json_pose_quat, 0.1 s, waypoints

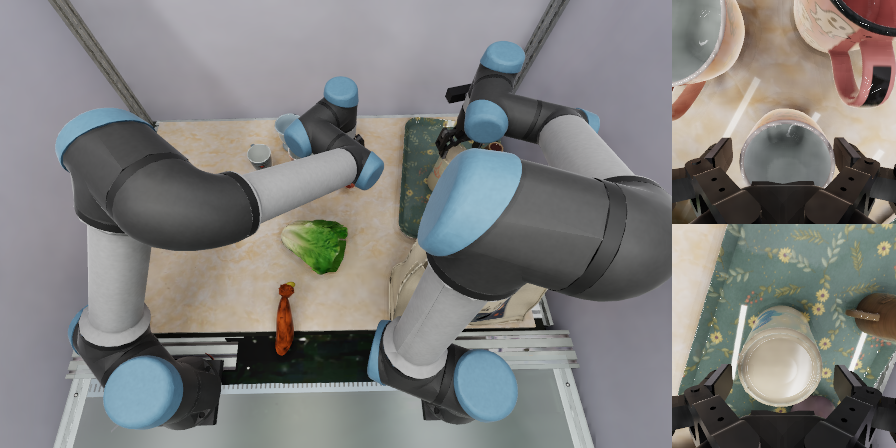R 565 -378 163, 0 -1 -100, 22 -98 1, 85. L 583 -63 72, 0 0 -100, 51 -86 0, 85. Camera -7 -45 909, 44 0 -90, -2 -100 -1
{"right": {"position": [0.565, -0.378, 0.163], "rotation": [0.005, 0.994, 0.110, -0.002], "gripper": 0.085}, "left": {"position": [0.583, -0.063, 0.072], "rotation": [0.002, -0.964, -0.266, -0.001], "gripper": 0.085}}

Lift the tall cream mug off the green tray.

{"right": {"position": [0.565, -0.376, 0.128], "rotation": [0.006, 0.993, 0.117, -0.002]}, "left": {"position": [0.583, -0.061, 0.087], "rotation": [-0.003, -0.964, -0.266, -0.002]}}
